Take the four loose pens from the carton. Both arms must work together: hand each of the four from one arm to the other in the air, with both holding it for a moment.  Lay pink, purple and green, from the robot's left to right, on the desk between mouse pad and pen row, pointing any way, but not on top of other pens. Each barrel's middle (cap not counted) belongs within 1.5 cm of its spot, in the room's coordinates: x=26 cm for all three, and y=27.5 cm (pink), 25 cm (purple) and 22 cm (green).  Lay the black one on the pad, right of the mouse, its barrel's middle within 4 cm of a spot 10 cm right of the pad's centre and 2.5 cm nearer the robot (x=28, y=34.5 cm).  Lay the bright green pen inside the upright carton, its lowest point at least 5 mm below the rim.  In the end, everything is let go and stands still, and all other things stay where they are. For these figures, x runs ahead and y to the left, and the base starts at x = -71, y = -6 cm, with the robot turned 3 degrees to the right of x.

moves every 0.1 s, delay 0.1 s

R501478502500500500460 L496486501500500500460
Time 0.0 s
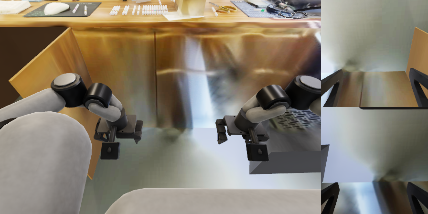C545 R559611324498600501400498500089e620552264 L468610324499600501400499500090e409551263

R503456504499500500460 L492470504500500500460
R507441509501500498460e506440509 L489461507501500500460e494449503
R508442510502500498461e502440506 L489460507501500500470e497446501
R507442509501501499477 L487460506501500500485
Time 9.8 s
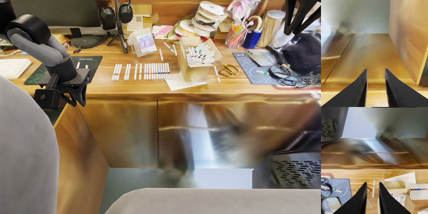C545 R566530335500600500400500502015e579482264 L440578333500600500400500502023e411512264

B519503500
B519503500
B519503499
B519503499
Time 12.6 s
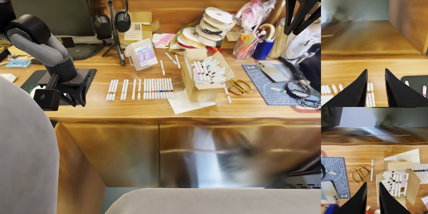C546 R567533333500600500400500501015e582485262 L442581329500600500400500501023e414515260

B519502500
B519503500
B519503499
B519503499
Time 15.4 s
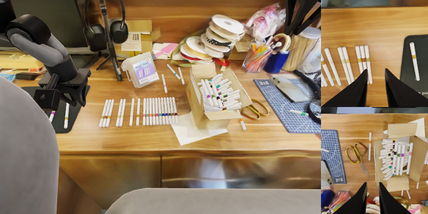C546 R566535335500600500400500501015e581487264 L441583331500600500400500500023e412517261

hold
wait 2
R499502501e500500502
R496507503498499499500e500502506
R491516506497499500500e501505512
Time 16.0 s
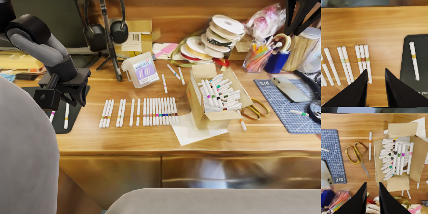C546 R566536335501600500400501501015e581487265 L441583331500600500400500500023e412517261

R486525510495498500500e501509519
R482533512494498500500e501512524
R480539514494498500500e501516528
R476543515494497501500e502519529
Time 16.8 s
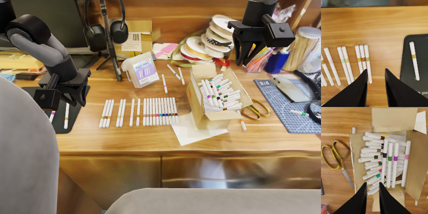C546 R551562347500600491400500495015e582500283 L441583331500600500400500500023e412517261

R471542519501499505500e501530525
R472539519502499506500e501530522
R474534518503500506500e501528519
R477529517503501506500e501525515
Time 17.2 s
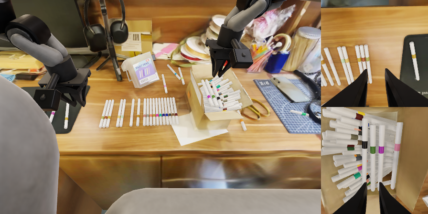C546 R541577356494600495400493494015e583511292 L441583331500600500400500500023e412517261

R480522514503500506500e500521512
R485515511502500505500e500516509
R490509506501500503500e500510505
R494504502e500504502
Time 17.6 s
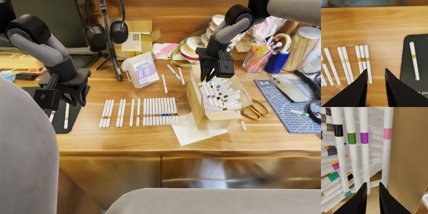C546 R535585362487599499401487495015e583518296 L441583331500600500400500500023e412517261

R496500501
R497499501
R498499501
R498499501
R498499500
R498499500
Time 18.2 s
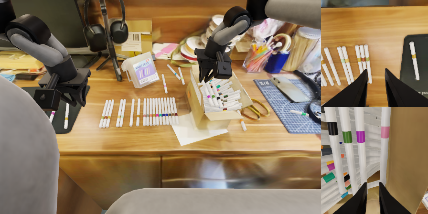C546 R534586362487599499401487495015e583519297 L441583331500600500400500500023e412517261

hold
hold
hold
R488504500500500503485
R477508499500500506485
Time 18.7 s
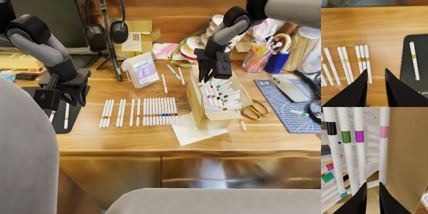C546 R534586362486599499401486495010e583520297 L441583331500600500400500500023e412517261

R482510497499499504500
R495508498
R501504500
R501504500
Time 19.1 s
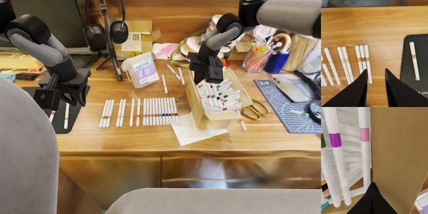C546 R528589362482598499402482495000e583522298 L441583331500600500400500500023e412517261

R501503500
R500504500
R506503500
R511502500
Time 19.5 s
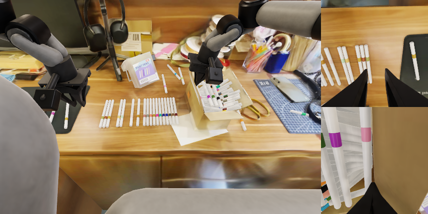C546 R529590362481598499402481495000e583523298 L441583331500600500400500500023e412517261

R513502499
R515502500
R512502500
R507502499
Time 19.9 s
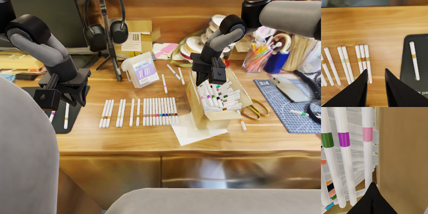C546 R530590362481598499402481493000e584523298 L441583331500600500400500500023e412517261

R506495500
R506488500
R506488500500500499516
R506489501501500499516
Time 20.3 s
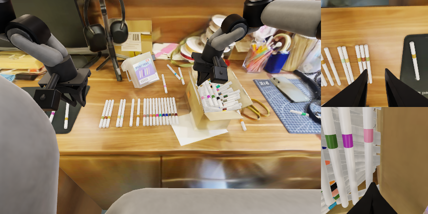C546 R531588362480598498402480494001e584522298 L441583331500600500400500500023e412517261

R506494500500501499514
R506497500
R505497500
R505498500
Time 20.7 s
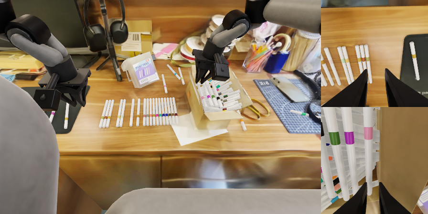C546 R531587362480598499402480494015e584521297 L441583331500600500400500500023e412517261

R505498500
R505499500
R504499501
R503499500
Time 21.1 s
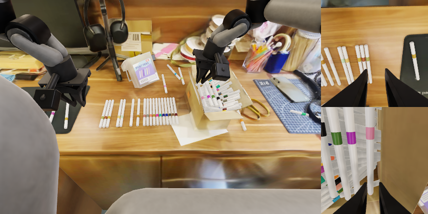C546 R532586362481598499402481494015e584521297 L441583331500600500400500500023e412517261

hold
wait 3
R498504500
R497507500
R496508500
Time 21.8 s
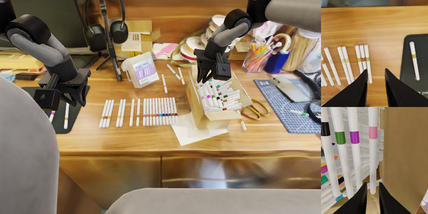C546 R533586362481598499402481495015e584521297 L441583331500600500400500500023e412517261

R496508500
R496507500
R496506500
R496505499
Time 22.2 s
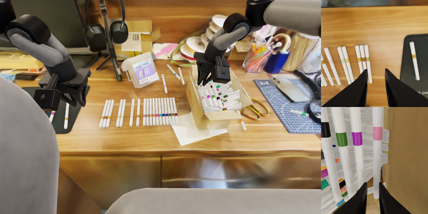C546 R534589362483598499402482495015e585522297 L441583331500600500400500500023e412517261

R496505500
R497506500
R497505500
R497505499
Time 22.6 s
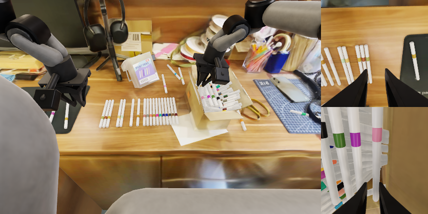C546 R533590362482598499402482495015e585523297 L441583331500600500400500500023e412517261

R497505499
R497504499
R497502500
R497501500
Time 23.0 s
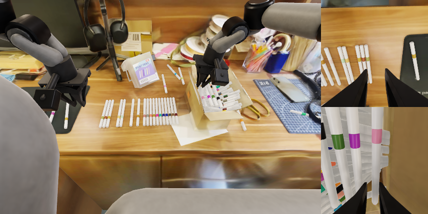C546 R533591362482598499402482495015e585523298 L441583331500600500400500500023e412517261

R497501500
R497501500
R498500500
R498500500
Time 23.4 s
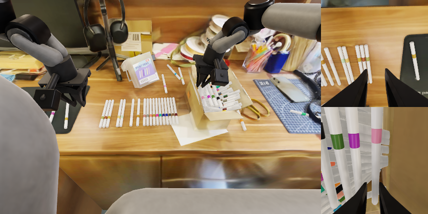C546 R533591362482598499402482495015e585523298 L441583331500600500400500500023e412517261

R498501499500501501485
R498501499500501501485
R501500499500500500493
R503500500500500499493
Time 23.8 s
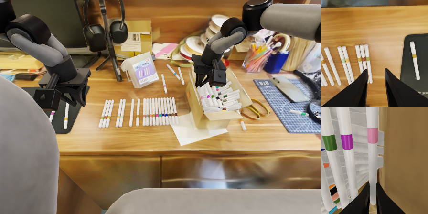C546 R531591362480598500402480495008e585524298 L441583331500600500400500500023e412517261

R503500500500500499493
R502492500 L507492502
R502485500 L514486505
R502472501500501503493 L528473511501501492500
R500458502500502508493 L537465515501500484500
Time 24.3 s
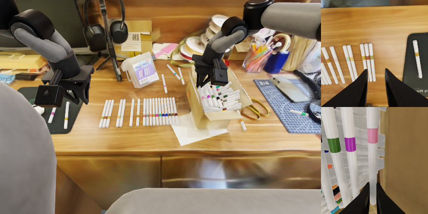C546 R531589361480598498402480494008e585522297 L445580331502600499400502501023e413516262

R502453503501502509493 L540462516500501481500
R504453505502502509493 L540463515500501482500
R499455504501502509493 L540463515501501482500
R496455503501502509493 L541463515501501481500
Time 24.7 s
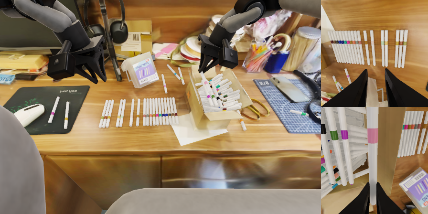C546 R531574361468595498406467496008e585517295 L461565337527596499404527500023e416516268

R492455504501501509493 L541462515500500481500
R489454505501501509493 L542461515500500480500
R485454505501502509493 L542461515501501480500
R480454503501500509493 L541461515500500480500
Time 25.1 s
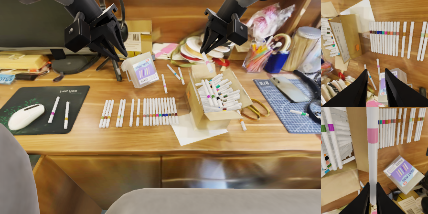C546 R528558363455589498411455499008e584512294 L477551343552585499415552501023e418517274

R481454503501500509493 L542462515500500481500
R482455504501501509493e494495502 L542462515500500481500
R481456503501501509493e495497503 L542461514500501480500
R482457503500501510493 L541462514500501480500e510515522
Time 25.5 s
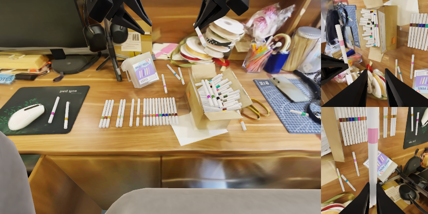C546 R521540364444583500417444499008e580509294 L493536349573569499431573501023e422519281

R482460502500500509493 L541462515499500480500e511517523
R482457503500501509493 L541465514498501480500
R489472502500501506493 L526480507499501488500
R494487500 L509493503500500496500
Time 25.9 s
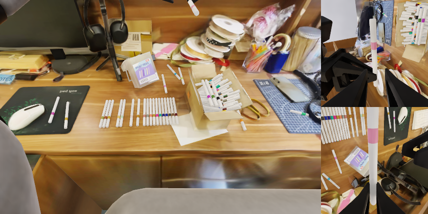C546 R515526365434575500425434500008e578508296 L509521354588547498453588501023e426524289

R499495500
R500496500 L499500502
R499496500
R499496500
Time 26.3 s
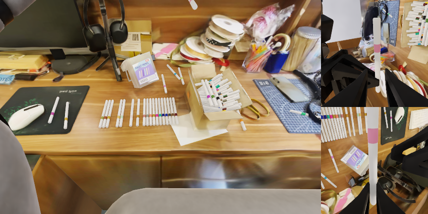C546 R514524365434575500425434500008e577508296 L510520355589546498454589501023e427525290

R499496500
R500497500
R500498500
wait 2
L506504499e499501500
L519511498500498500500e499505501
L523513497e499506501
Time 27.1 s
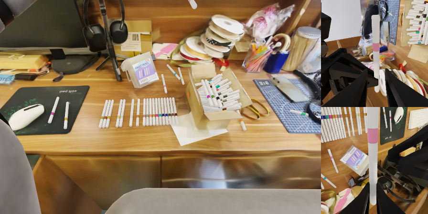C546 R514524365433574500426433500008e577508296 L511521356589546500454589500023e427525290

L513507497e500503501
L504502499
hold
hold
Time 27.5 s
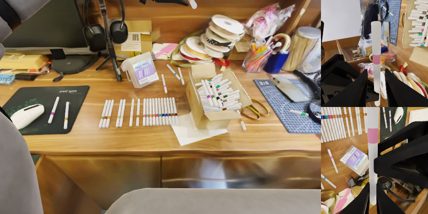C546 R514524365433574500426433500008e577508296 L516524355589545501455589500023e427527291

hold
L501501500499500500477
L501500500500499500477
L501499499500500500490
L500499500500500500493
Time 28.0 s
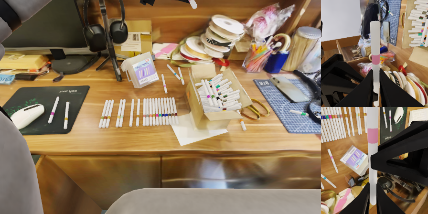C546 R514524365433574500426433500008e577508295 L516524355589545501455589500008e427527291

L500499500500500500493
L501499499500500500493
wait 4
R500499500500500500514
R500499500500500500509
R500499500500500499507
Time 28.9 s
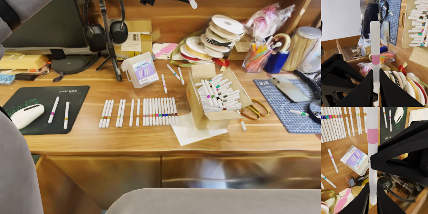C546 R514524365433574500426433500013e577508295 L516524355589545501455589499008e427527290

hold
hold
hold
hold
hold
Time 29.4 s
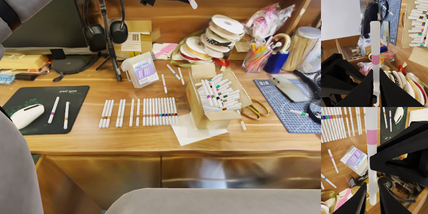C546 R514524365433575500425433500016e577508296 L516524355589545501455589499008e427527290

hold
hold
L497503501501500501493e499500500
L490515504502499505493e497501498
L478534510503497510493e494503495
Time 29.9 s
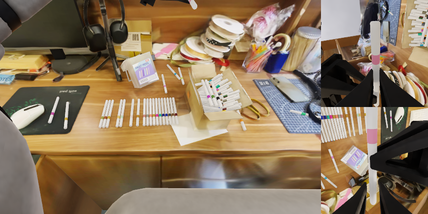C546 R514524365434575500425434500016e577508296 L515525355589546502453589500008e426527290

L465551515504495514493e491506493
L454565516503494519493e489507490
L442575515502494522493e488508489
L431581510502495526493e487508487
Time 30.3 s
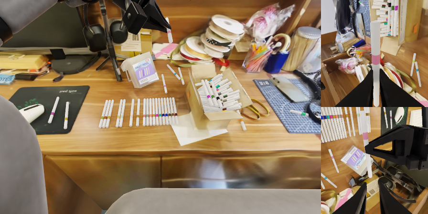C546 R514524365434575500425434500016e577508296 L502546360576564510435576503008e423529287

L422584503500495528493e487507486
L416582495497496528493e487506485
L412576487495498528493e488506485
L411568480494499528493e489505486
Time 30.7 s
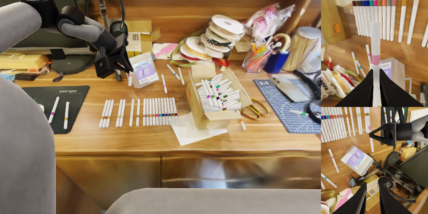C546 R514524365434575500425434500016e577508296 L470579360545589513411545499008e418532282

L415559474493499526493e490504486
L423548472492499523493e492502487
L435536473492500519493e494502490
L451524478494500514493e496501493
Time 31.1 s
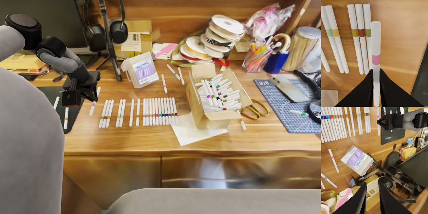C546 R514524365434575500425434500016e577508296 L438601351511599504401511497008e415533277

L469514486496500509493e497500495
L486505494498500504493e499500498
L496502498
L498501499
